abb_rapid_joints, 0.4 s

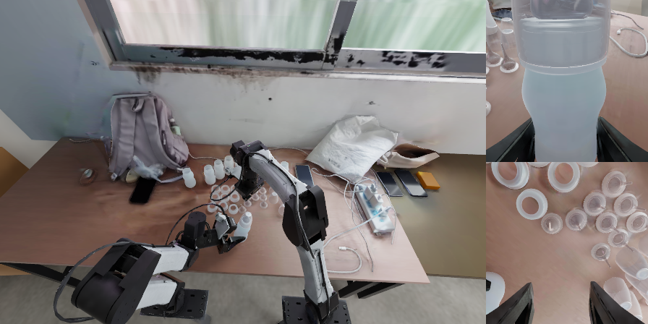R joints 33 123 117 -83 0 -17, 349 1 132, 2 1 -100, 77 -64 1, 47. L joints -19 76 7 40 44 16, 219 31 73, 37 -86 -34, -90 -42 8, 49. Camera -87 -3 799, 67 4 -74, 6 -100 0
T_ROB_R: MoveAbsJ [33.4,122.7,116.9,-82.6,0.1,-16.7], vmax, fine, tool0;
T_ROB_R: g_MoveTo 47.4;
T_ROB_L: MoveAbsJ [-18.8,76.3,7.2,40.1,44.3,15.9], vmax, fine, tool0;
T_ROB_L: g_MoveTo 48.9;

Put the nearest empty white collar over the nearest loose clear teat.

T_ROB_R: MoveAbsJ [36.4,127.9,121.8,-81.9,0.1,-17.6], vmax, fine, tool0;
T_ROB_R: g_MoveTo 47.0;
T_ROB_L: MoveAbsJ [1.8,62.6,8.0,16.4,63.6,35.2], vmax, fine, tool0;
T_ROB_L: g_MoveTo 7.1;
